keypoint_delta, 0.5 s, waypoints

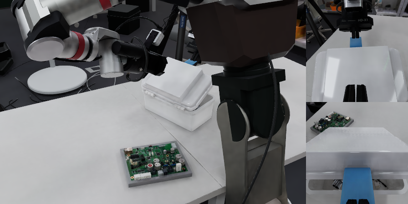R 150 517 1139, -53 63 -57, -73 0 68, 0. L 29 458 1007, 62 42 66, 73 1 -69, 0. Camera 691, 0 52 86, 100 0 0

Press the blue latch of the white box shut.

R513567511506511508506511508 L436491418521575375459558506
